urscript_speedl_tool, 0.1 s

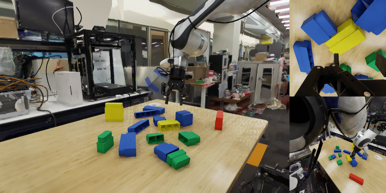R 134 199 749, -16 93 -33, 88 -2 -47, 66. Camera 316, 0 21 98, 100 1 0

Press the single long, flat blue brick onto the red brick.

speedl(in_tool([-0.044, -0.089, 0.032, 0.00, 0.03, 0.01]), a=5)
rq_move(63)
